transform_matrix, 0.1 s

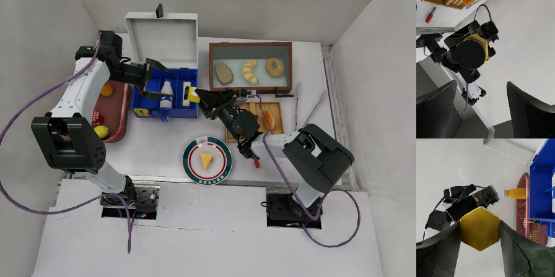R 334 58 215, 79 61 9, 4 10 -99, 48. L 344 156 257, 16 -84 -52, 81 -19 56, 64. Camera -26 25 839, 31 0 -95, 5 -100 2
right matrix: 0.611 0.039 0.790 0.334 -0.789 0.104 0.605 0.058 -0.059 -0.994 0.094 0.215; gripper: 0.048
left matrix: 0.568 0.808 0.156 0.344 0.506 -0.194 -0.841 0.156 -0.649 0.556 -0.519 0.257; gripper: 0.064

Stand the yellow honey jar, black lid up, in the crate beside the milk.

right matrix: 0.616 0.094 0.782 0.333 -0.784 0.168 0.597 0.057 -0.075 -0.981 0.177 0.243; gripper: 0.005
